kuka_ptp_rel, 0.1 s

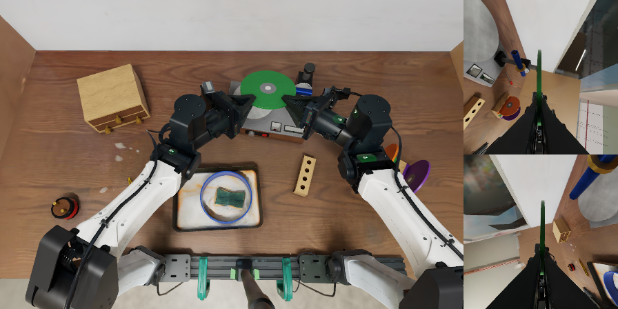R joints 7 78 45 20 -43 93, 384 -92 271, 64 75 -17, -25 0 -97, 5. L joints -26 85 51 24 24 -97, 386 -6 271, 64 -75 -17, 26 0 97, 5. Camera 64 35 786, 34 0 -94, 0 -100 0

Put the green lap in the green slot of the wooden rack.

R: PTP_REL {A1 -0.19, A2 0.01, A3 0.13, A4 -0.19, A5 -0.19, A6 -0.06}
R: GRIP(0.0)
L: PTP_REL {A1 0.00, A2 -0.14, A3 -0.36, A4 0.15, A5 0.01, A6 0.00}
L: GRIP(44.7)
